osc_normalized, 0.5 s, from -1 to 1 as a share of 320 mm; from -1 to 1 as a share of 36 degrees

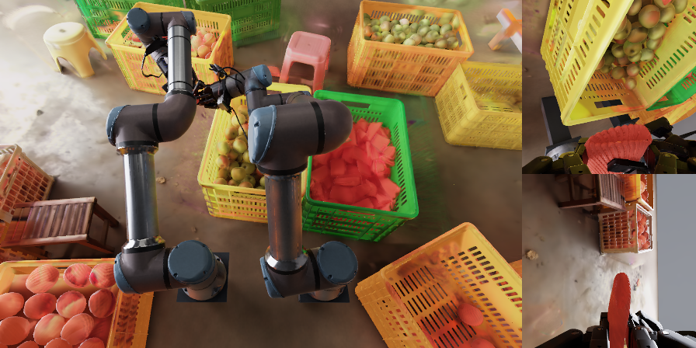R 608 273 500, 7 88 -47, 4 46 88, 18. L 627 286 498, -67 -55 -49, 36 -82 44, 60. Camera -187 24 1305, 51 -1 -86, 0 -100 2

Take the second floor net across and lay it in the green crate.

[0.000, 0.000, -0.001, 0.000, 0.000, 0.000, 0.99, 0.000, 0.003, 0.000, 0.000, 0.000, 0.000, -1.00]
